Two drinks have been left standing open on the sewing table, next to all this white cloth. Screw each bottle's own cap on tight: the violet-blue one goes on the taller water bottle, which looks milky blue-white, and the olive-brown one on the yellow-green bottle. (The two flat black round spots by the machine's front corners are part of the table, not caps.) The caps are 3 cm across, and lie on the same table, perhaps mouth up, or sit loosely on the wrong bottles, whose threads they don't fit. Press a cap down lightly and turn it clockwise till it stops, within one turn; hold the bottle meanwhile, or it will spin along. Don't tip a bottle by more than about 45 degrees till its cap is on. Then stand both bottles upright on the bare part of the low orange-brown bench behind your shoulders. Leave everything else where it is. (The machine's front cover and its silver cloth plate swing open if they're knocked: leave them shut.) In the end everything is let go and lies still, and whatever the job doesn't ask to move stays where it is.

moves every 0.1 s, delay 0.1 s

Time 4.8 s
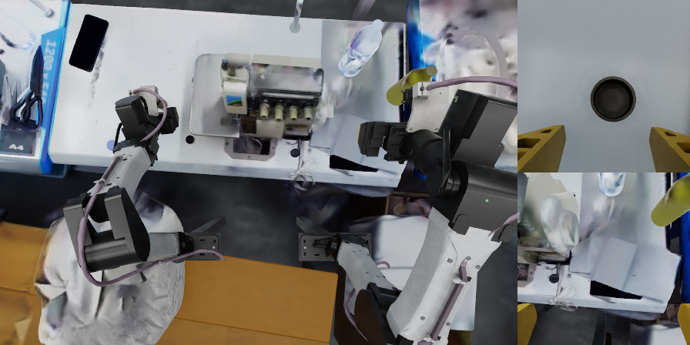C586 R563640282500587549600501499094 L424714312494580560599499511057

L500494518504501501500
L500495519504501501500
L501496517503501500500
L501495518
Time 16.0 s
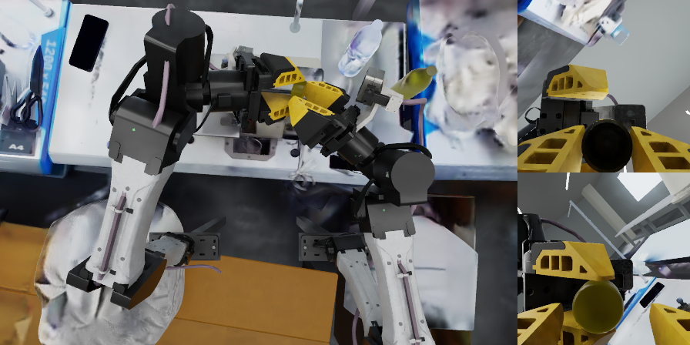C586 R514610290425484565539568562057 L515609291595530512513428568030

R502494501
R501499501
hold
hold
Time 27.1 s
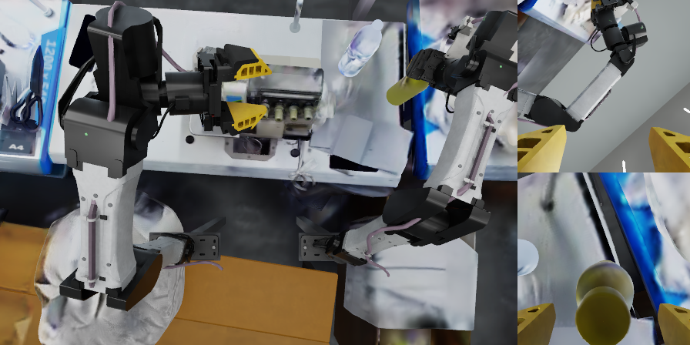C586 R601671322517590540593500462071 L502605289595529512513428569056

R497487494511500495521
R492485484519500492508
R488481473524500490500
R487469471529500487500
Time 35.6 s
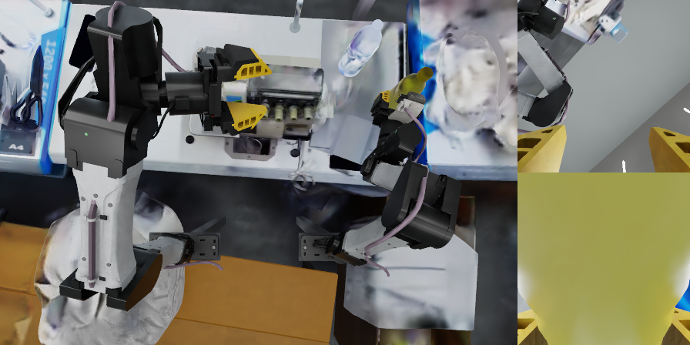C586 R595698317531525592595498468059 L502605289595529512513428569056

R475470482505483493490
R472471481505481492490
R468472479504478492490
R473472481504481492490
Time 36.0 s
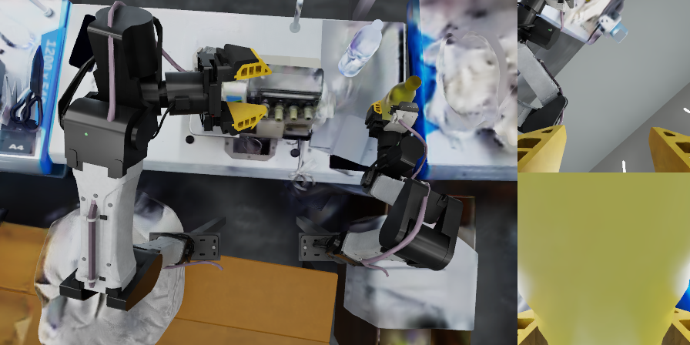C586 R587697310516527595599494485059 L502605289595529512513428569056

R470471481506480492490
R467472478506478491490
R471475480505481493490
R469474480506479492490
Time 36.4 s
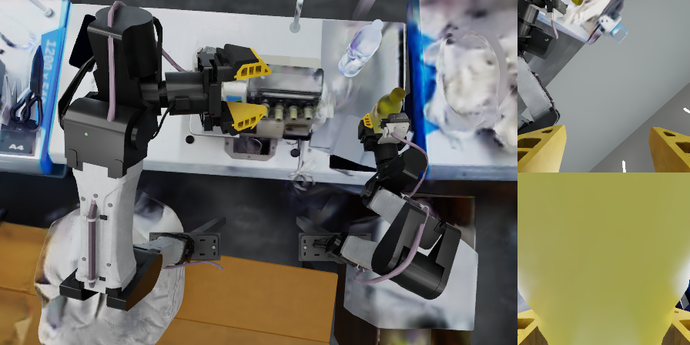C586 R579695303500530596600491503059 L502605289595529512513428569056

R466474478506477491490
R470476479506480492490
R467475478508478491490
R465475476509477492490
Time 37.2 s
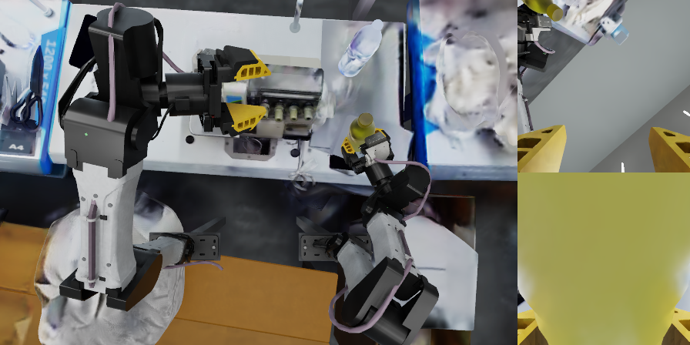C586 R562691288467532589591483539058 L502607288594532513513431571056

R464475477513478493490 L499524483502496516500
R461476476514477494490 L500528480501495518500
R464479478512479496490 L500526483501496516500
R461481479512477496490 L497529483501495517500
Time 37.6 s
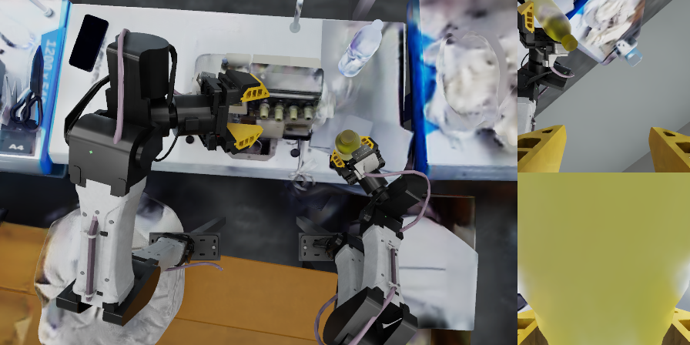C586 R553688282453529584581477553058 L501615283587546516520437575056

R455486479509474496490 L496534482499494519500
R461486483509477496490 L497528484499495517500
R461485486510477495490 L496529485499494518500
R459486488509475495490 L495533483498492520500
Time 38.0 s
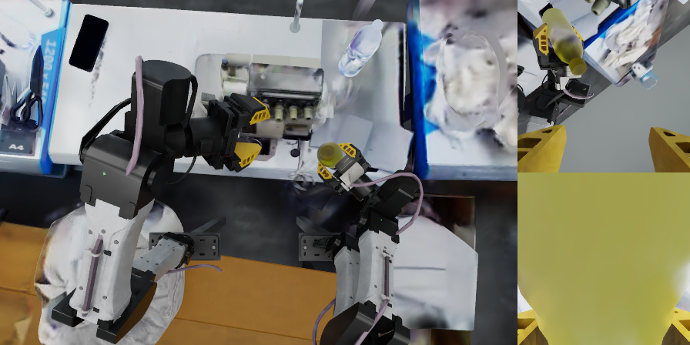C586 R542689276438530573569475568058 L501624277578560519527442577056

R466484491508479496490 L495529485497493516500
R467485496508479496490 L494529485498492517500
R463488497506477496490 L493533484497491519500
R470489498505481498490 L495527486497493516500
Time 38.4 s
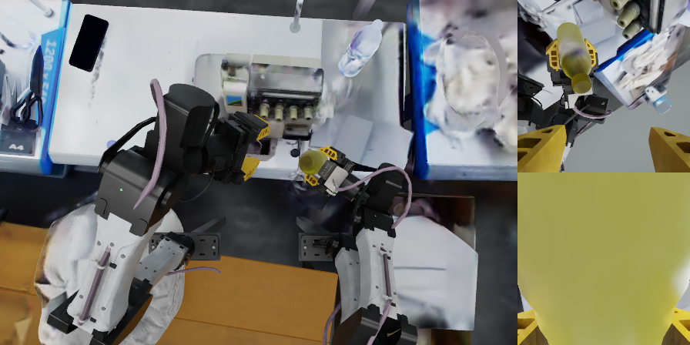C586 R530690272426533558551473581058 L501633271565573520532449580056

R473492499504483497490 L492526488498492516500
R473492500503484497490 L492526488498492516500
R471492500503483498490 L493527485498493516500
R480489501504488499490 L494518491499494512500
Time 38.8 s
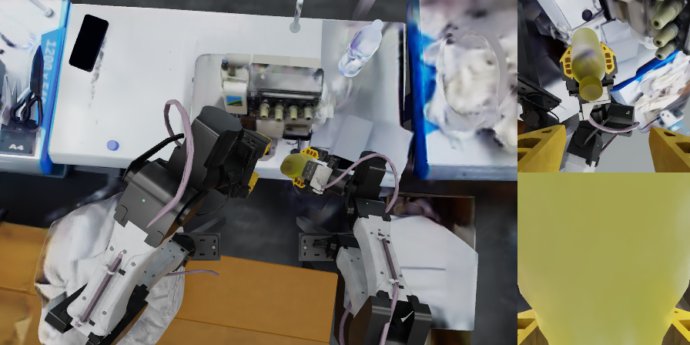C586 R521693270418539542534474590058 L500641266553583520535458583056

R483489502504490500490 L493515493500494511500
R484488502503490501490 L494514493500495510500
R483488502503490501490 L495515492499496509500
R484487502503491502490 L495513493499496508500
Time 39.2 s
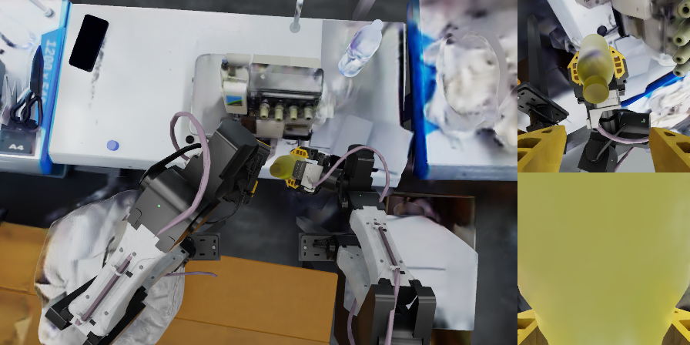C586 R517695270416543534525475594058 L499646264543588520536462586056

R485486502504491502490 L495511493499497508500
R486486502503492503490 L496510493500497507500
R486486502503492503490 L497510494500498507500
R486486501503492503490 L497510494500498507500
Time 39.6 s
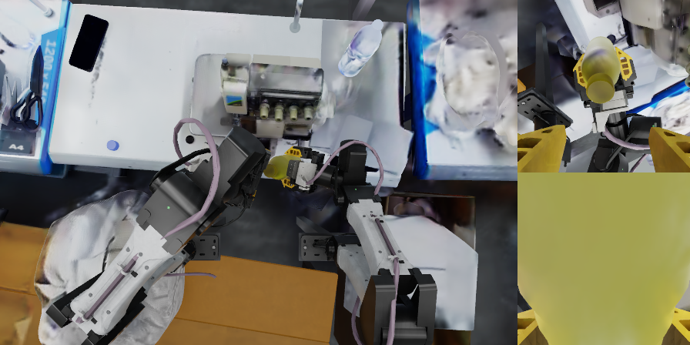C586 R514697270415545528518476595058 L499649262538590520535466587056

R488485501503493503490 L497508495500498506500
R491484502504495504490 L497507496500498505500
R493483502504496504490 L497505497500499504500
R493483502504496505490 L497504497500500503500
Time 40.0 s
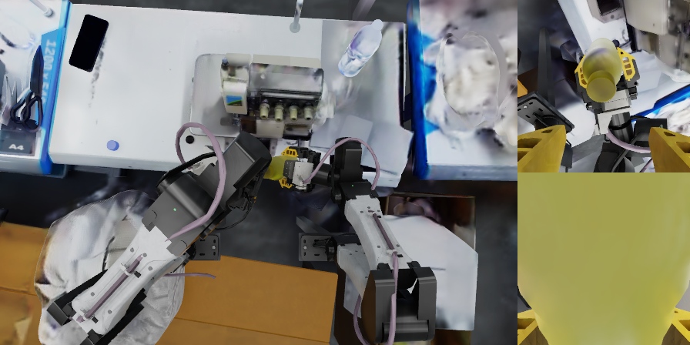C586 R512697269415547525515477596058 L498650261535591521535467588056

R493482502504496505490 L498504497
R493482502504496505490 L498504497
R494484501503497505490 L498502498
R495488499502497504490 L499501499
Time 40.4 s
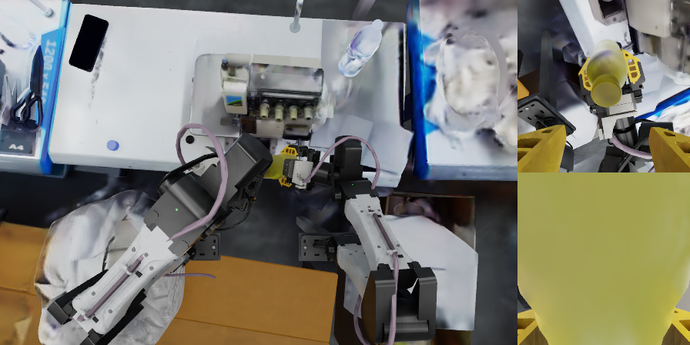C586 R511695270414545524514475596058 L498651261533592521535468588056

R497491498501498503490
R498493500
R499495501
R500498501
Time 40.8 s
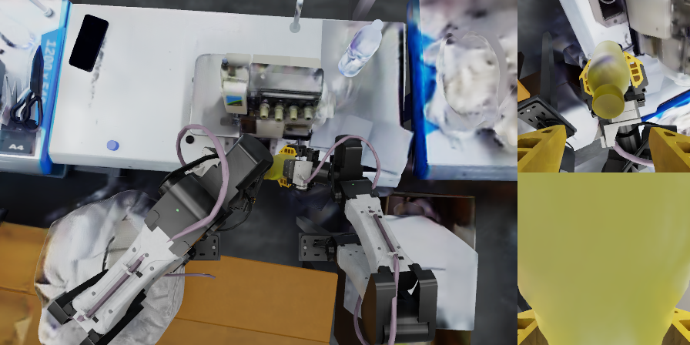C586 R510693270412542523512474596058 L498651261532592521536468588056

hold
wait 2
L504507501500500500492
L508514502500501500492
L510518504
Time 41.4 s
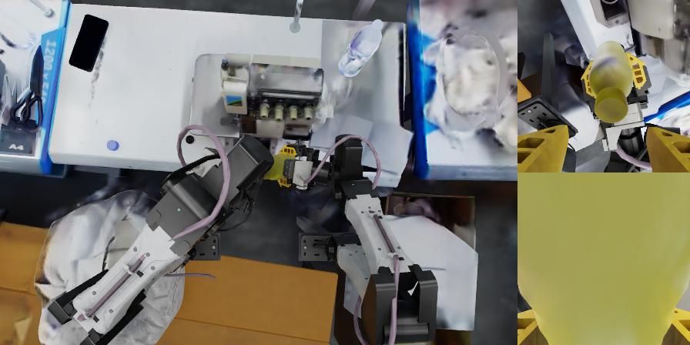C586 R510693270412542523512474596058 L498653260532593520536468588051

L509516505
L508513505
L506508504
L506507504
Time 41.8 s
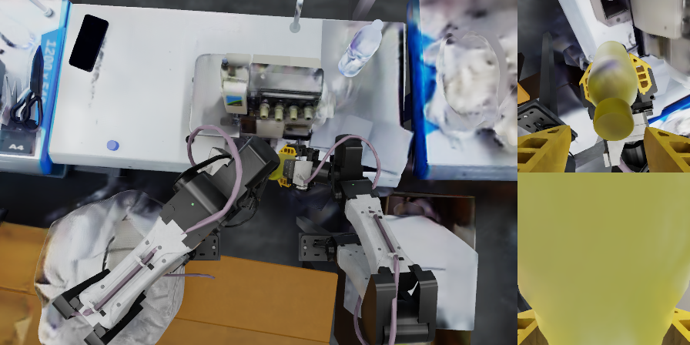C586 R510693270412542523512474596058 L501658261532593520537468587049

L506507505501500501500
L507509505
L507510505
L507512505
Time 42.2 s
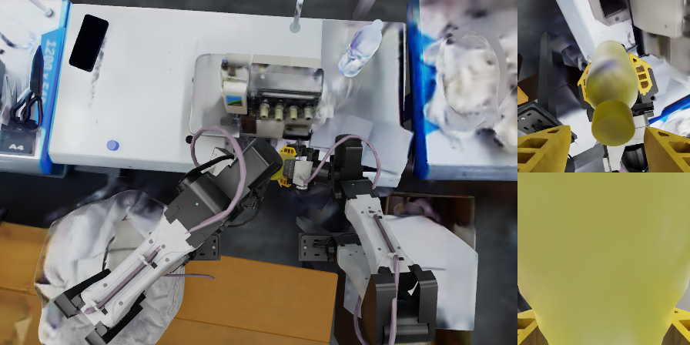C586 R510693270412542523512474596058 L502659261532592521537467587049

L506511505
L505508505
L504506504
L504504504
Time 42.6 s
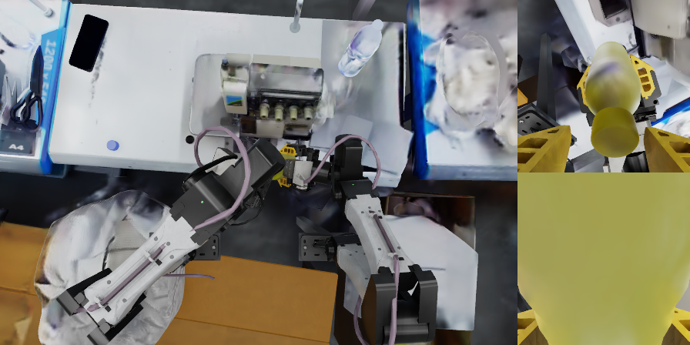C586 R510693270412542523512474596058 L502661261532592521537468587049

L504504504
L504504504
L504504504
L503503503
L502502502
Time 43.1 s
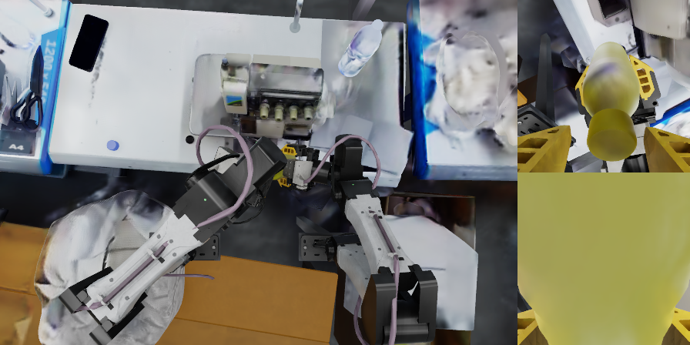C586 R510693270412542523512474596058 L503662262531593521537468587049

L501500501
hold
hold
hold
L500499500500501500460
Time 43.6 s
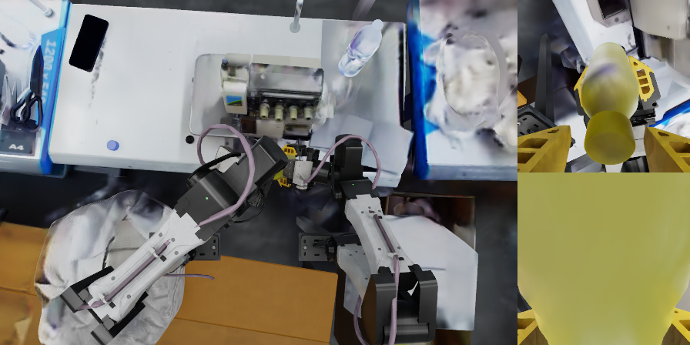C586 R510693270412542523512474596058 L503663262531593521537468587049

L501499501500501500460
L500500500499501500471
L500499499499501500471
L500499499499500500471
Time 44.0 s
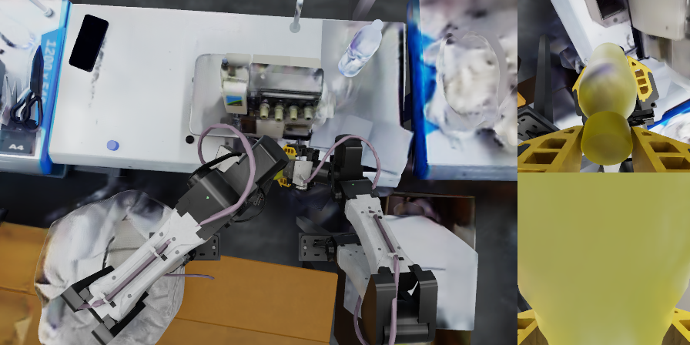C586 R510693270413543523512474596058 L504663263531593521537468587030

hold
L502502501
L503504501
L503507501
L504510502
L505513502
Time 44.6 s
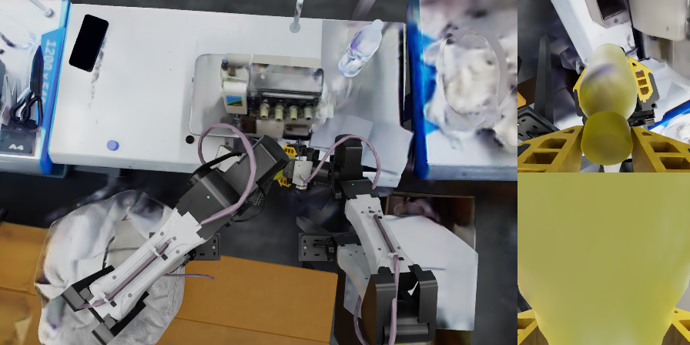C586 R510693270413543523513474596058 L504663263531593521537468587030

L505515502
R498498498 L504514501
R497497497500498503490 L504512500505520505490
R496496496500498503490 L504512499512539509490
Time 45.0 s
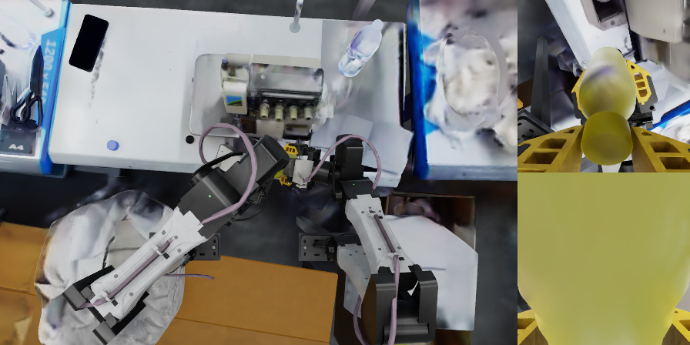C586 R511694271414545525514474595058 L504664264531592523538466586030

R496496496500498503490 L504512499517555513490
R496496496501497503490 L503512499520563516490
R496496496501497503490 L503512498521568517490
R496496496501497503490 L503512498522570517490
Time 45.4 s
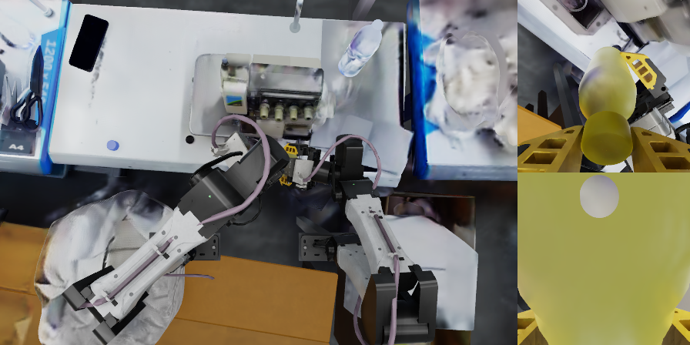C586 R511694271414545525514474596058 L504664264531592524575461553030

R496496496501497503490 L503512499522571518490
R497498497501498502490 L503511499523571518490
R498499498 L503511500523570518490
L503511500523570518490
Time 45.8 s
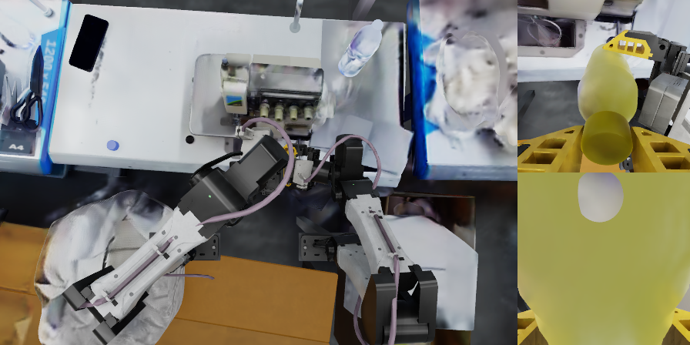C586 R511693270413542524513474596058 L504664263532592523594471485030

R500502498 L502511500523570518490
R500501498 L502511500524570518490
L502511500517551514490
L502511500510532509490
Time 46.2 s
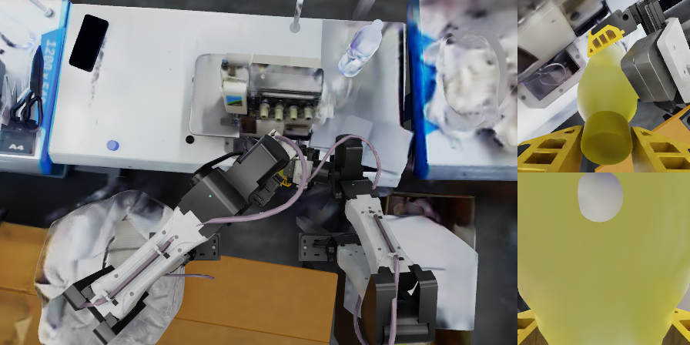C586 R510693270412542523513474596058 L503665262532592522568494427030

L502511500505517505490
L503510500502510503490
L503510501501506503490
L502510501501505502490
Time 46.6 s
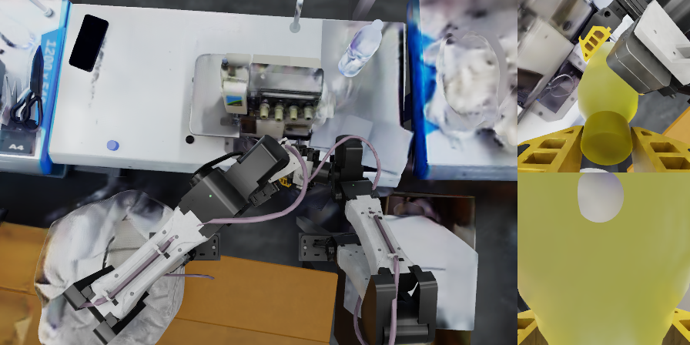C586 R511693270413543524513474596058 L503665262532592522554502416030

L502510501500504502490
L503510501500503502490
L503510501500503502490
L502510501
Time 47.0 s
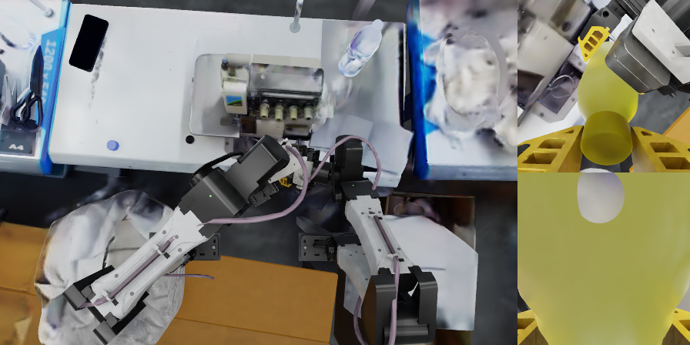C586 R511693270413543524513474596058 L503665262532592522552502415030

L503510501
L503510501
L503510501
L502507500
L501504500
L501504500506519506490
L502504501513537509490
R501500502 L502504501518551512490
R501500502 L502505501521559514490
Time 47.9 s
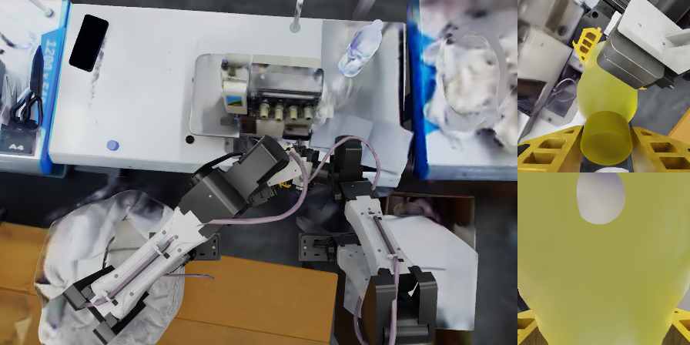C586 R510693269412542523513474596058 L503665262532592521536509407030

R501500502 L502505502522562515490
L502505501525571517490
L502504502527573518490
L502504501528576518490
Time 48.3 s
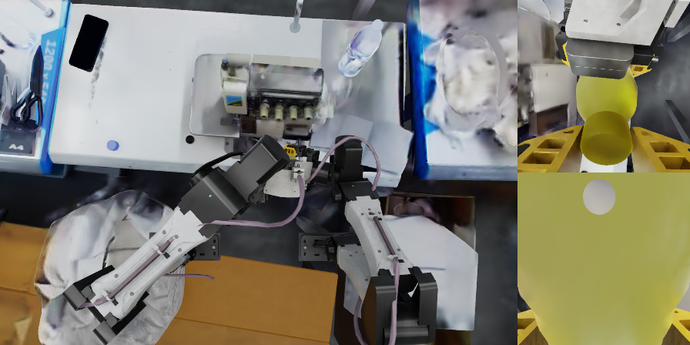C586 R510693270413543524513474596058 L502665262532592521491525404030

L502504501523563515490
L502504500518549512490
L502504500512534508490
L502504500508523506490
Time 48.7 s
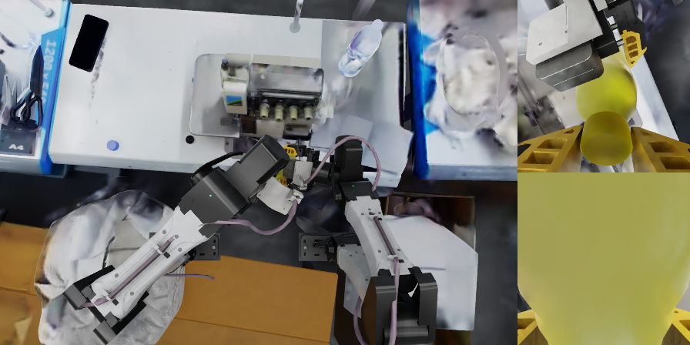C586 R510693270413542524513474596058 L502665263532592522450536421030

L502504500507519505490
L502504500506517504490
L502504500506516504490
L502504500505515504490
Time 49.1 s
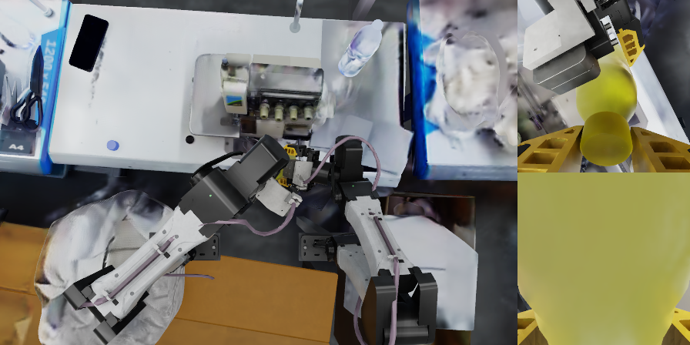C586 R510693270413542524514474596058 L502665263532592522445537425030

L501504500505515504490
L501504499505514504490
L501504499504513504490
L501503499503510503490
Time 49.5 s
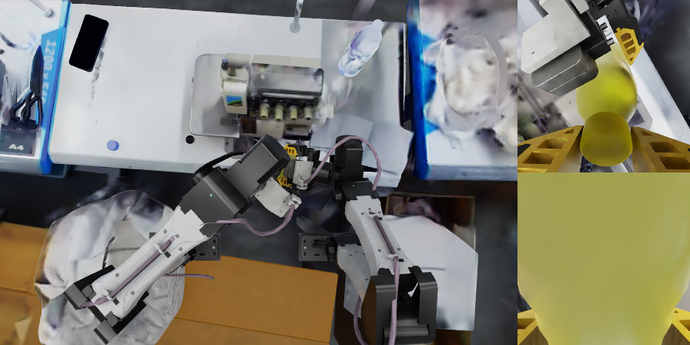C586 R511693270413543524514474596058 L502665264532592522441537429030

L501502499502507502490
L501502499501504501490
L501502499
L501502499
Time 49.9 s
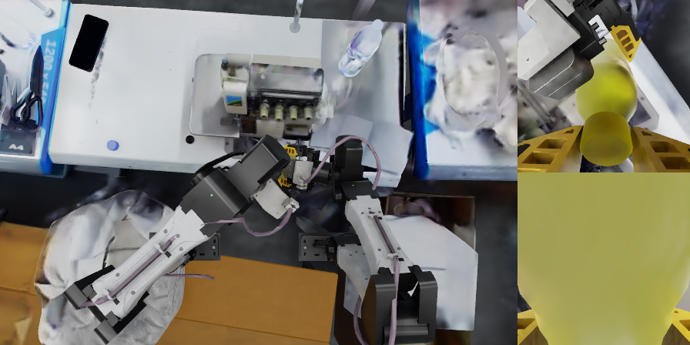C586 R511694270413543524514474596058 L502665264531592522435538435030

L501501499
L501501499
L501501499
L501501499
L501501499
L501501499
R499499500500499500537 L499499499
R500499500500499500537 L498496499
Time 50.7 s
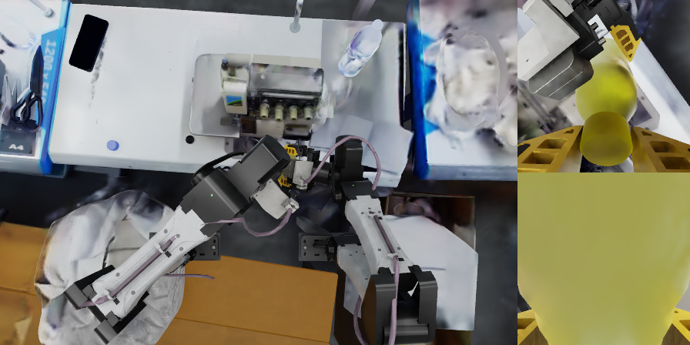C586 R510693270412542523513474596062 L502666264531592522433538436030

R502501502500501499528 L498495499
R512520505495509492500 L498484502500490494490
R527519503494511489500 L499479504500487492490
R540513499494511489500 L499479503500486491490
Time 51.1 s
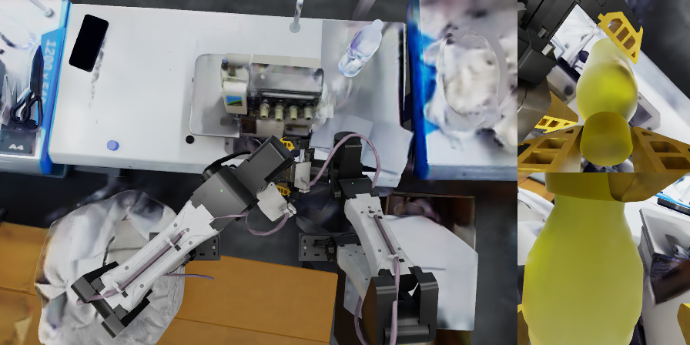C586 R507687268407533516507472596094 L502670263527595518423532445030

R547503502500511490500 L499479503499485491490
R548493508509508490500 L499479503499484491490
R539497508511505489500 L499479503499484491490
R529506508510505488500 L498477488497485495490
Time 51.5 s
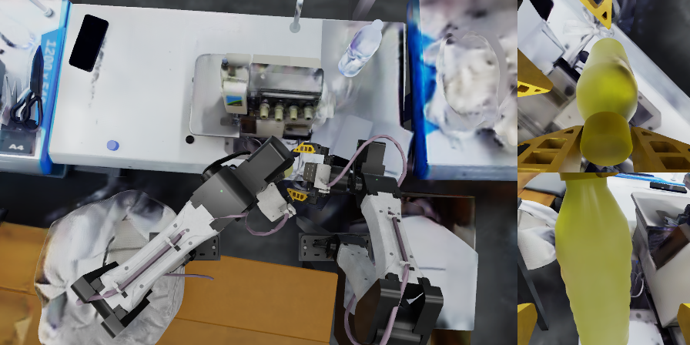C586 R519684265408533522517483597094 L502669262527594519423533445030

R523514507505506488500 L496477473495486499490
R522517504498509490500 L496481464494488503490
R519518502495508490500 L499487473495488502490
R519518500494509491500 L498490475496487504490
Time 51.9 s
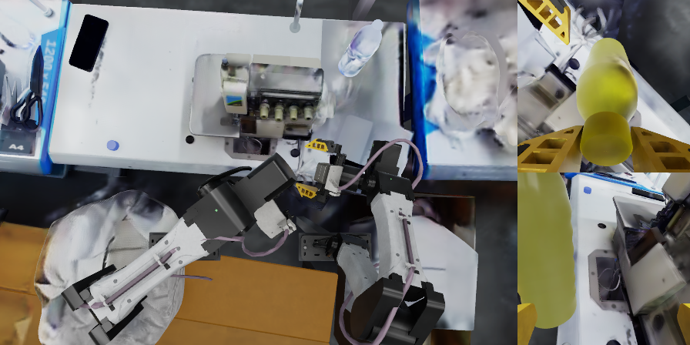C586 R525681268410531531523473594094 L500664251523596513423526442030

R520518500492510492500 L496490471496487505490
R521518499491512492500 L495491464495487507490
R517520498491510492500 L498493474496487505490
R517521497489510493500 L498497475497486504490
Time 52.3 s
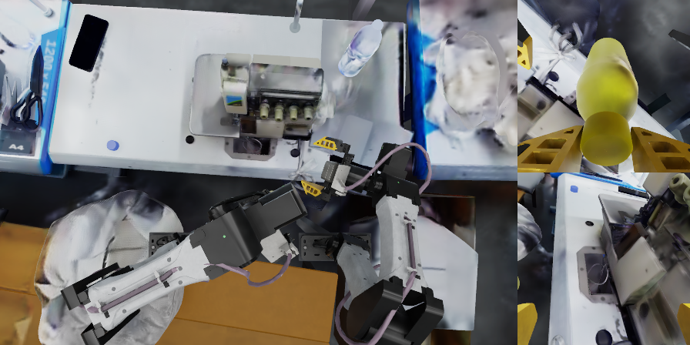C586 R529680269412530537529472592094 L499662241515598509421517441030

R518523498487511494500 L497502471497486505490
R520523499487513494500 L494506463496487508490
R517524497487511494500 L494505473496486506490
R518523500487511494500 L493510474497486505490
